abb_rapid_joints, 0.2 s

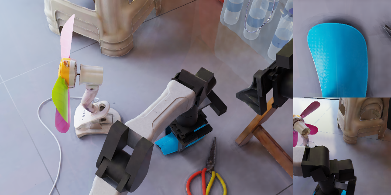R joints -27 77 86 -56 -58 -42, 324 -238 302, 70 60 -38, 65 -76 -2, 73. L joints -42 149 138 -75 2 22, 359 -88 13, 3 -7 -100, -90 -44 0, 57. Camera -136 33 946, 57 -5 -82, -9 -100 0
T_ROB_R: MoveAbsJ [-26.7,77.1,85.9,-56.2,-58.4,-41.9], vmax, fine, tool0;
T_ROB_R: g_MoveTo 73.1;
T_ROB_L: MoveAbsJ [-41.9,148.7,137.7,-75.4,1.8,22.0], vmax, fine, tool0;
T_ROB_L: g_MoveTo 57.3;

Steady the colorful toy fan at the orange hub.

T_ROB_R: g_MoveTo 73.8;
T_ROB_L: MoveAbsJ [-41.9,149.0,142.4,-79.7,2.0,22.0], vmax, fine, tool0;
T_ROB_L: g_MoveTo 17.0;
